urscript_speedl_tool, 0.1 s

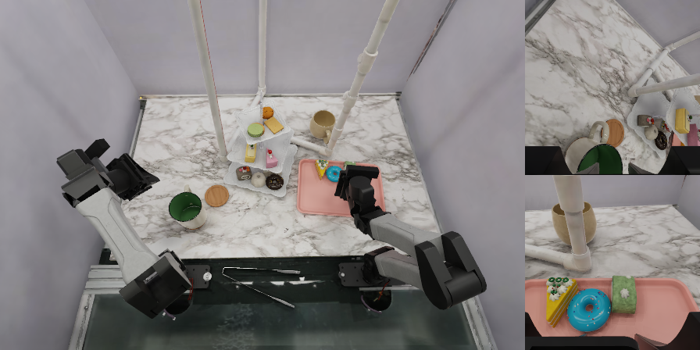R 301 907 469, 9 43 90, 99 0 -10, 52. L -307 718 373, 22 69 69, 77 -56 32, 32. Camera 961, 0 87 49, 100 0 0

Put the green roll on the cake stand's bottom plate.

speedl(in_tool([-0.023, 0.096, 0.033, -0.22, -0.15, 0.03]), a=5) # right
rq_move(78) # right
speedl(in_tool([0.000, 0.000, 0.000, 0.00, 0.00, 0.00]), a=5) # left
rq_move(144) # left
